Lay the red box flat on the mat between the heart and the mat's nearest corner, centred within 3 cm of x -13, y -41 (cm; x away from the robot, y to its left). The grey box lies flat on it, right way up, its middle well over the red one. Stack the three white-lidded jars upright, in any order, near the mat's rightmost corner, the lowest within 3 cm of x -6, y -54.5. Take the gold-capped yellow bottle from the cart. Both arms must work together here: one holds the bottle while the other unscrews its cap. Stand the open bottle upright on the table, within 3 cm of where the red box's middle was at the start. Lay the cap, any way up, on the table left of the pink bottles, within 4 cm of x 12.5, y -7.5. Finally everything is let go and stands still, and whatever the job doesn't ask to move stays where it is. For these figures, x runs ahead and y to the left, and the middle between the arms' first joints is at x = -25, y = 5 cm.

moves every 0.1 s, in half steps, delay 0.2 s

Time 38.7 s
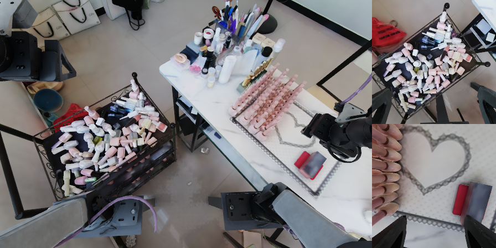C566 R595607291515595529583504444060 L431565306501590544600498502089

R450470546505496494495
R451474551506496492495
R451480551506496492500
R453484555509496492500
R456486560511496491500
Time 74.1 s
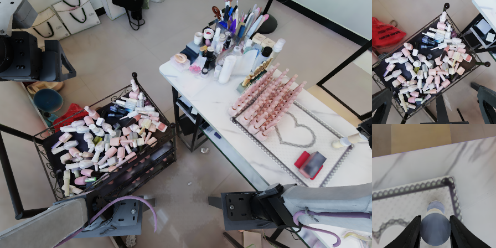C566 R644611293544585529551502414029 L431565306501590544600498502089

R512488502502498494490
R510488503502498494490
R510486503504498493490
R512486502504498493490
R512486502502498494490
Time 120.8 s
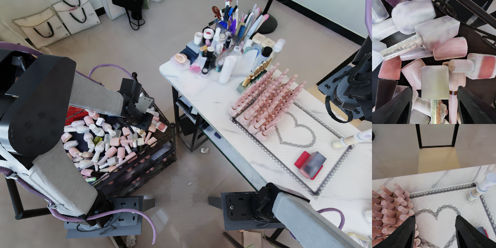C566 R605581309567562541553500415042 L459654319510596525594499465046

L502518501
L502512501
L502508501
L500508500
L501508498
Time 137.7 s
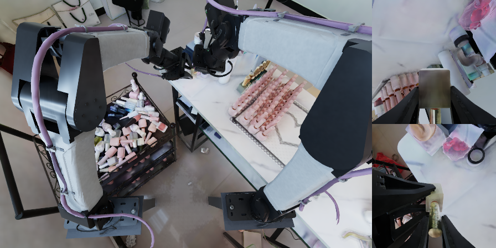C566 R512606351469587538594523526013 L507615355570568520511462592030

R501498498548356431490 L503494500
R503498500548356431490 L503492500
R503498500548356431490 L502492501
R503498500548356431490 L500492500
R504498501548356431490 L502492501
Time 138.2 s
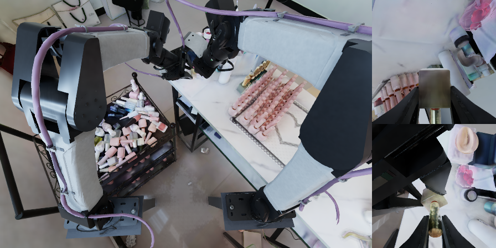C566 R511606350469588537541477588013 L507615355570568520511463592030

R504498501548356431490 L503492500
R504498501550358432490 L501492498
R506490500536396449490 L499494502
R508486497523434467490 L500494500
R508484497513466482490 L500492500
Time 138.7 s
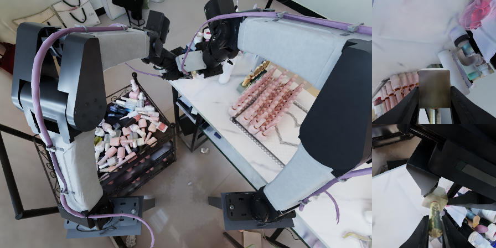C566 R511606350470588537454453575013 L507615355571568519510463592030

R511480493506484490490 L500492500
R512476492504492493490 L500494500
R512474492502496494490 L500492500
R515470489 L501494498
R516464487 L500494500
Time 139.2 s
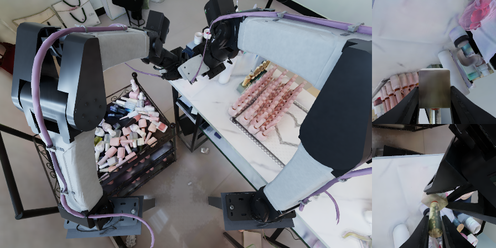C566 R511606350470588537441453566013 L507615355571568519510463592030

R516464487 L500494500
R515464489 L499494502
R512466489 L499494502
R511468491 L499496502
R511468491 L497496503
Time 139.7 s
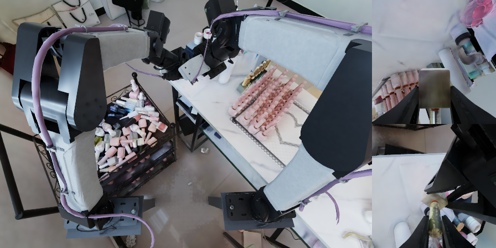C566 R512605349471589537441454566013 L508614354572567519511463592030

R511468491 L497496503
R511468491 L497496503
R511468491 L497496503
R511468491 L497496503
R506472492 L497494503
R504482495 L497496503
R502494501 L497496503
R499498504 L497496503
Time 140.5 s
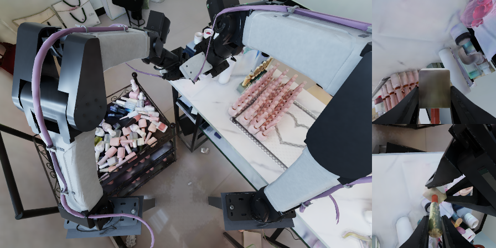C566 R513601348473589537440454565013 L508614354572567519511463592030

R499498504 L497496503
R499498504 L497496503
R499500504 L497496503
R499500504 L499496502
L499494502
R499500504 L499494502
R499500504 L499494502
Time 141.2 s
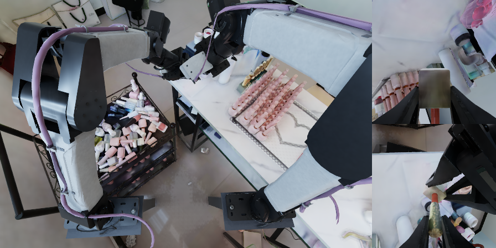C566 R513601348473589537440454565013 L508615354571568519511463592030

L499494502
L500494500
L500494500
L500494500
L500494500
L500494500
R503486497 L497500503
R508474491 L496508507
R511462483 L495516509
R515452479 L494524510
R518456476498500499490 L492532512499500502490
R518466473495500496490 L488540514
R520500467481504489490 L485540514490498497490
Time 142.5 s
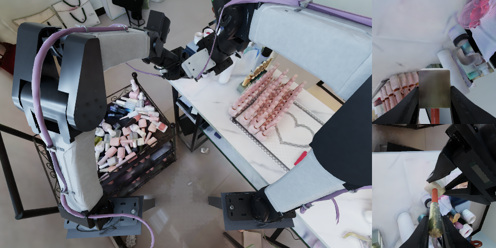C566 R515596346472588538440454565013 L508614355571568520511461592030

R524530460470508482490 L484534515487498491490
R532552456461512475490 L482518518477496483490
R536578452452514470490 L481508516470496474490
R537590450445516466490 L480502512461494469490
R539588449445518466490 L479504506453492465490
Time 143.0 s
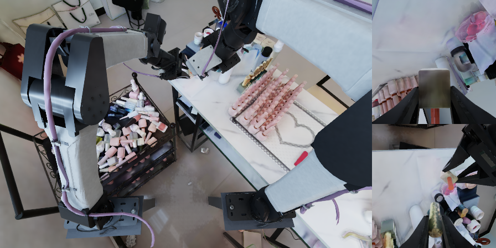C566 R520597342481595527439468572013 L504617360573566519507466594030

R536588452452518470490 L482510500449492464490
R534592450458516475490 L484514497449492464490
R526572457469512481490 L493516489458496472490
R518580463478508486490 L498518487463498476490
R513592466483504489490 L501518490467498477490
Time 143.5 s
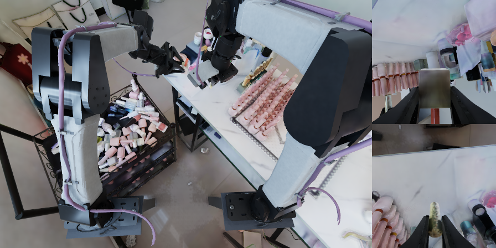C566 R525611338497600505442494582013 L499617364582556513495484599030

R511592472487504491490 L500518494473498479490
R506588484491502495490 L497532497475498484490
R502576491495502496490 L494540500478500486490
R499560492495502496490 L498536499482500487490
R501550490493502496490 L501542496483500489490
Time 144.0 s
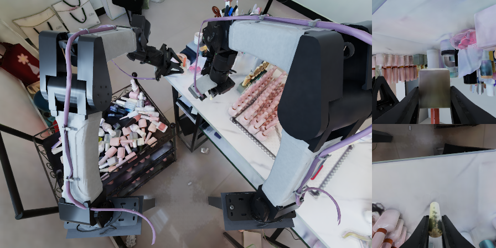C566 R526623335500600500443500582013 L498619365585551509493494600030

R500542487493502496490 L504540493485500490490
R503538481491502495490 L505544494488502490490
R503536479491502495490 L505544494487502491490
R504536477491502495490 L505542494488502492490
R505538475490502494490 L505536494491502492490
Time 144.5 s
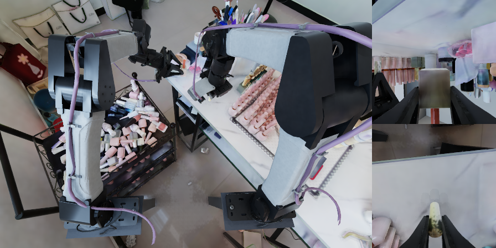C566 R526627337499600502443498582013 L498624366586550508492497600030

R505540475488502495490 L508530497492502491490
R507538477488502495490 L508530497492502491490
R505536475488502495490 L505530494491500495490
R505534475488502495490 L501528493491500498490
R505530475488502495490 L502524491491500498490
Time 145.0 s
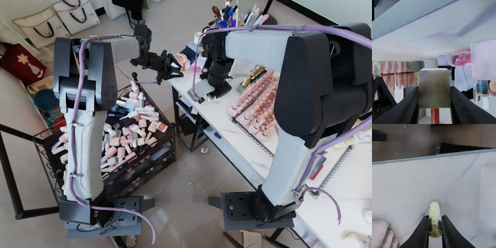C566 R526629337499600503443497582013 L498627367586550509492497600030

R504530474488502495490 L501524490491500498490
R505530473488502495490 L501524490491500498490
R506530474488502495490 L502524488490500497490
R505530473487502494490 L502524488490500497490
R504528474488502495490 L502524488488500498490
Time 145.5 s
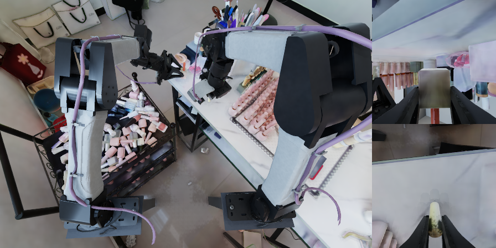C566 R526629337499600503443497582013 L498627367586550509492495600030

R505528475488502495490 L502526486488500498490
R505528475488502495490 L502526486488500498490
R504528474488502495490 L502526486488500498490
R504526474488502495490 L502526486488500498490
R505528475488502495490 L502526486488500498490
R505528475488502495490 L500524487488500498490
R504528474488502495490 L501522490491502498490
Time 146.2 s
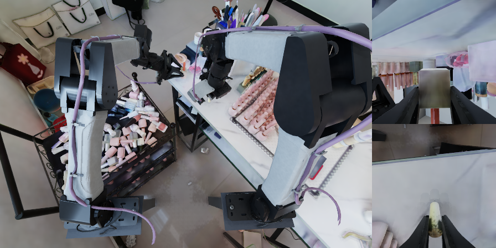C566 R526629337499600503443497582013 L498627367586550509491496600030

R504528474488502495490 L499516492494502498490
R505526475488502495490 L502510491
R505528475488502495490 L502504494
R504528474488502495490 L502502494
R504528474488502495490 L501502493
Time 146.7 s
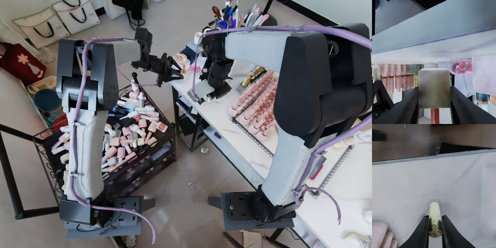C566 R526629337499600503443497582013 L498629366586550508491499600030

R505528475488502495490 L502502494
R505528475488502495490 L502502494
R504528474488502495490 L502502494
R504528474488502495490 L502502494
R505528475488502495490 L502502494
R505528475488502495490 L502502494
R504528474488502495490 L502502494
R504528474488502495490 L501502496
R504528474488502495490
R504528474488502495490
R504528474488502495490
R507524477488502495490
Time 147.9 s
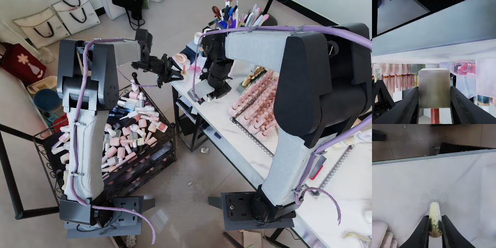C566 R526629336499600502443498582013 L498630366587550507492500600030

R506516484493502496490
R503504490
R502500491 L500504500
R504500493 L500508500
R504500493 L500512500
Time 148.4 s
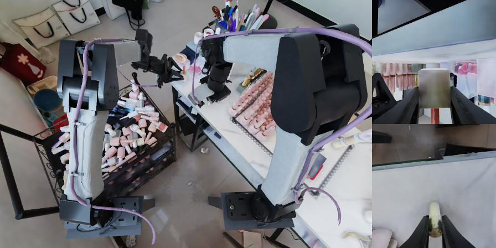C566 R527632335500600499444501583013 L498630365587549507492500600030

R504500493 L498514499
R504500493 L497516500
R504500493 L497518500
R504500493 L497520500
R504500493 L497520500
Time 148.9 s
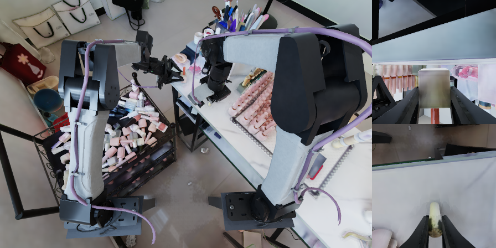C566 R527632335500600499444501583013 L499632365587549506492501600030

R502500491 L497520500
R502500491 L496524499
R501500493 L494528498
R501500493 L493532496
R501500493 L500500500500500500490
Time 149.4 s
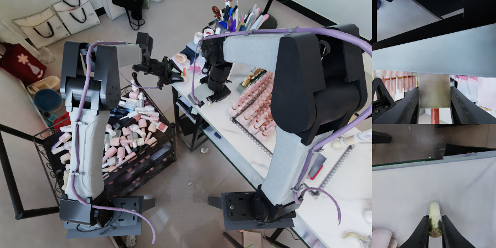C566 R527632335500600499444501583013 L499633366588547506493499600030

R501500493
R501500493
R501500493
R501500493
R501500493
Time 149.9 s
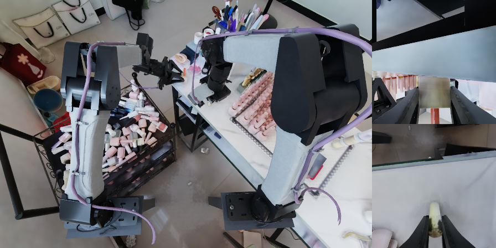C566 R527632335500600499444501583013 L499633365588547506494499600030

R501500493498500499528 L499502502502500501528
R501500493498500499528 L499500502502500501528
R501500496498500499522 L500500503502500501524
R494494510
R490490521507498504500 L499500504
R489492522507498504500 L499500504
R489466522509498505500 L479486503
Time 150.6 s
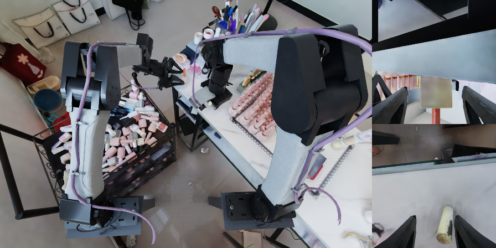C566 R528633331503600494445507583040 L499633365588547506494500600057

R489442525509498505500 L456470502
R489404522510498503500 L432444497
R486372525513498506500 L414418490
R488354511516498506500 L419394475
R490354497513498506500 L433368464510502498500
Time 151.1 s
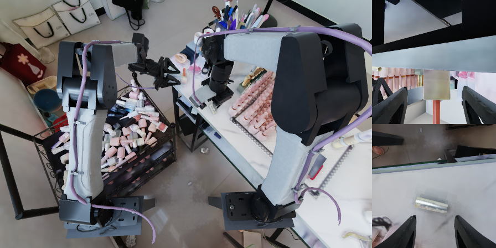C566 R528627331504600492445509583040 L491632364588548505493502600057

R492372485509498505500 L453360460511504496500
R493390486507500504500 L464374456508504497500
R494414492507500504500 L473408458
R493428496507500504500 L476436464
R492444503509500505500 L485456471
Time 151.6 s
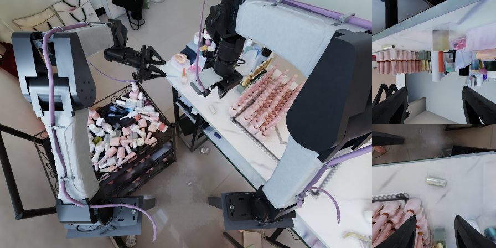C566 R528607327503600493445508583040 L480614360588547507493498600057

R490456512512498505500 L491464479
R489464517513498506500 L496464486
R487466521516498506500 L498462490
R488466524518498507500 L497462492507500498500
R489466525518498507500 L497462492507500498500
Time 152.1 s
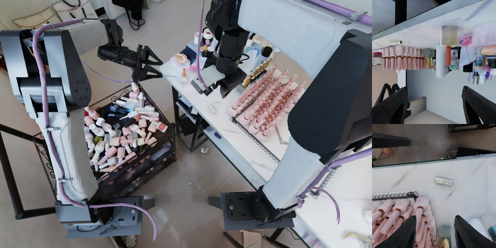C566 R529604325505599490445511583040 L479613357588548505494501600057

R489466525518500507500 L497460492507500498500
R489466525518500507500 L497460495507498498500
R489466525518500507500 L497460495506498500500
R489468525518498507500 L497460495506498500500
R489468525518498507500 L497460497507498498500
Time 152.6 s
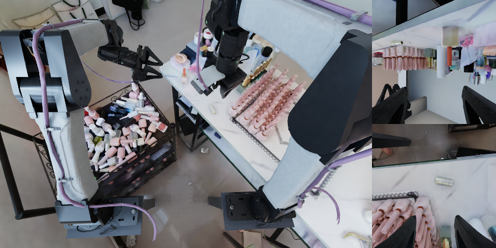C566 R528604325505599490445511583040 L479613356588547504494501600057

R489470525516498506500 L497460497507498498500
R488476524515498507500 L497460497507498498500
R489478522513498506500 L497460497507498498500
R490480521513498506500 L497460497507498498500
R490480521513498506500 L497462500507498498500
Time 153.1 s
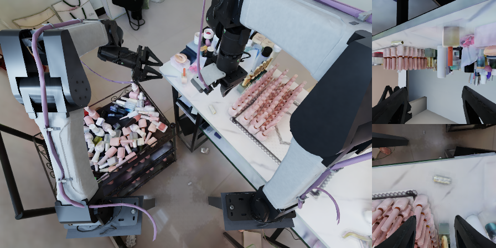C566 R528602325504600492445509583040 L479613356588547504494501600057

R490480521513498506500 L496474502
R489480522513498506500 L497492500
R490480521512498505500 L497506500
R490482521512498505500 L500508500
R490484518509498505500 L500508500
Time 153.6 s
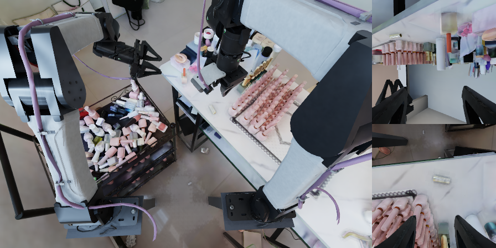C566 R528602326504600493445508583040 L478607356588546507494497600057

R491488516509498505500 L500508500
R491488516509498505500 L500508500
R493488515509500505500 L498508499
R493488515509500505500 L498508499
R493488515509498505500 L500508500
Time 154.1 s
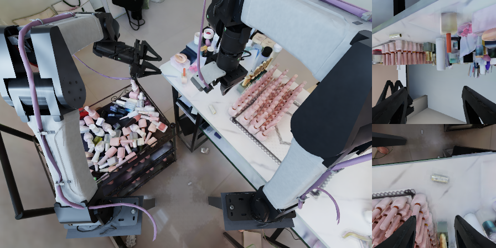C566 R528601326503600494445507583040 L478607356588546507493497600057

R493488515509498505500 L500506500
R493488515507498504500 L500506500
R493488515507500504500 L500506500
R493488515507500504500 L500506500
R493490515507498504500 L500506500
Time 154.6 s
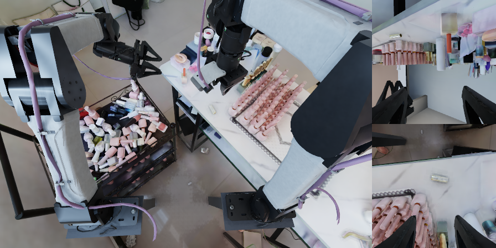C566 R528601326503600494445507583040 L478607356588546507493497600057

R493490515507498504500 L500506500
R493490515507498504500 L500506500
R493490515507498504500 L500506500
R493490515507498504500 L500506500
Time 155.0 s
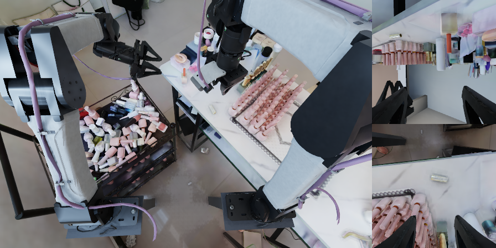C566 R528601326503600494445507583040 L478607356588546507493497600057

done
